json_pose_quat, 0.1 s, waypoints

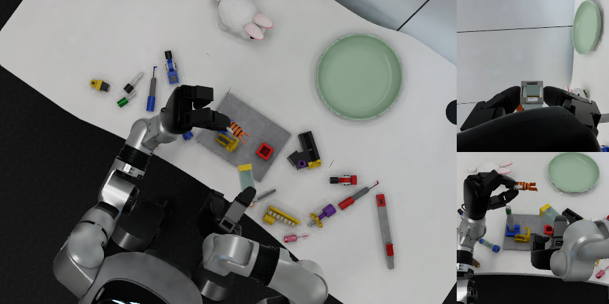R 269 -52 249, 100 -3 -7, -7 6 -100, 23, tips -10 59 134, -11 91 131, -47 33 64. L 360 46 270, 40 -92 1, 6 3 100, 18, tips 4 69 123, 7 94 129, 44 39 55. Camera 242 -26 1392, 6 4 -100, 50 -87 0
{"right": {"position": [0.269, -0.052, 0.249], "rotation": [0.488, -0.493, 0.539, -0.478], "gripper": 0.023, "thumb": [-0.010, 0.059, 0.134], "index": [-0.011, 0.091, 0.131], "middle": [-0.047, 0.033, 0.064]}, "left": {"position": [0.360, 0.046, 0.270], "rotation": [0.699, 0.685, 0.169, 0.119], "gripper": 0.018, "thumb": [0.004, 0.069, 0.123], "index": [0.007, 0.094, 0.129], "middle": [0.044, 0.039, 0.055]}}

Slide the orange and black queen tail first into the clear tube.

{"right": {"position": [0.233, -0.045, 0.250], "rotation": [0.534, -0.519, 0.558, -0.365], "gripper": 0.000, "index": [-0.011, 0.091, 0.132]}, "left": {"position": [0.344, 0.039, 0.326], "rotation": [0.693, 0.709, 0.133, 0.013], "gripper": 0.000, "index": [0.007, 0.094, 0.130]}}
